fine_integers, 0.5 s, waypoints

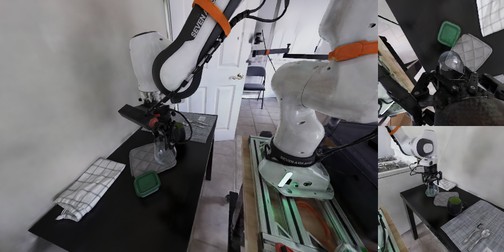R 435 75 157, 2 -1 -100, 93 -36 2, 74. Camera 213 416 481, 28 -80 -54, -95 -30 -4
43450,7509,15651,25746,17640,176,7390

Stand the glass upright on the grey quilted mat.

52304,3919,15403,25850,17792,-11,3349
